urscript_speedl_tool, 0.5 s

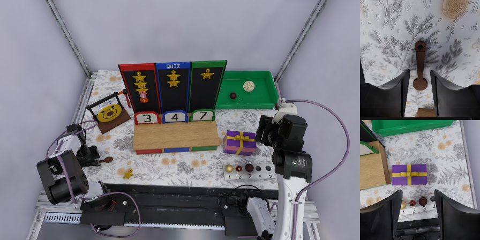R 325 697 362, 12 57 81, 99 0 -14, 54. L -396 979 347, -12 99 -4, -24 1 97, 36. Camera 999, 0 86 51, 100 -1 0

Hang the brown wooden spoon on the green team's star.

speedl(in_tool([0.000, 0.000, 0.000, 0.00, 0.00, 0.00]), a=5) # right
rq_move(91) # right
speedl(in_tool([-0.003, -0.002, 0.018, 0.02, -0.01, 0.00]), a=5) # left
rq_move(152) # left
